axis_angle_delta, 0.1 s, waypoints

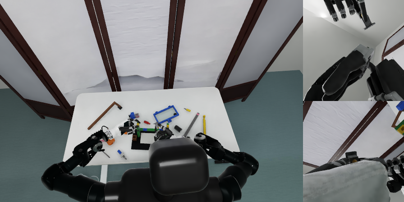R 372 -4 250, 90 42 11, -26 73 -63, 16, tips -18 142 184, -14 177 188, -25 143 149, -46 148 144, -68 151 138. L 373 101 267, -2 -88 48, 89 -24 -40, 24, tips 44 119 189, 45 183 194, 49 130 148, 69 134 140, 89 138 129. Camera -104 41 1182, 57 -2 -82, -4 -100 -1

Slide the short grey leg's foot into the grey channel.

right position: 1.3 -0.1 2.6; rotation: -0.35 -0.93 -0.08 13.0; gripper: 0.0; thumb: 0.0 0.0 0.0; index: 0.0 0.0 0.0
left position: 0.8 4.7 1.3; rotation: 0.51 -0.21 0.83 1.3; gripper: 3.0; thumb: 0.0 0.1 0.0; index: 0.0 -0.1 0.0
